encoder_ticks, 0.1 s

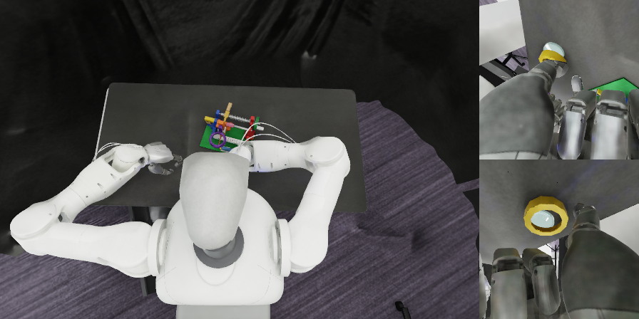R joints 87 -28 -29 99 -131 -15 20, 268 58 62, -5 24 -97, 4 -97 -24, 89, tips -53 -50 200, -50 -154 197, -17 -77 100, 3 -78 93, 23 -84 83. L joints 79 -82 -9 115 -114 13 22, 309 200 111, -18 -21 -96, 81 -59 -2, 17, tips -42 82 195, -40 105 194, -20 75 101, 1 77 96, 18 80 85. Camera -9 -42 1240, 30 -2 -95, -2 -100 1
3043,1728,1720,3173,561,1876,2274,89,-53,-50,200,-50,-154,197,-17,-77,100,3,-78,93,23,-84,83,2946,1114,1943,3360,755,2192,2297,17,-42,82,195,-40,105,194,-20,75,101,1,77,96,18,80,85

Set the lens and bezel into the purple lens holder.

3059,1750,1704,3170,561,1872,2267,91,-52,-51,200,-50,-153,197,-17,-77,100,3,-78,93,23,-84,83,2944,1100,1939,3360,735,2179,2315,19,-42,82,195,-40,104,194,-20,75,101,1,77,96,18,80,85
